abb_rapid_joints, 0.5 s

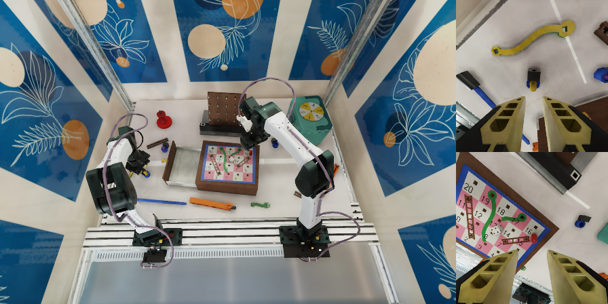R joints 32 110 108 -77 -1 0, 341 -94 189, 14 11 -98, 52 -86 -2, 40. L joints 17 96 65 -54 -3 -39, 292 401 76, 6 8 -99, 85 -53 0, 24. Camera -146 7 973, 50 0 -87, -2 -100 -1
T_ROB_R: MoveAbsJ [31.7,110.2,108.3,-77.2,-1.1,0.3], vmax, fine, tool0;
T_ROB_R: g_MoveTo 40.3;
T_ROB_L: MoveAbsJ [17.2,96.2,65.1,-53.9,-3.3,-39.4], vmax, fine, tool0;
T_ROB_L: g_MoveTo 23.6;

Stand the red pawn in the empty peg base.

T_ROB_R: MoveAbsJ [32.3,109.3,104.7,-76.1,0.4,2.5], vmax, fine, tool0;
T_ROB_R: g_MoveTo 40.0;
T_ROB_L: g_MoveTo 24.2;
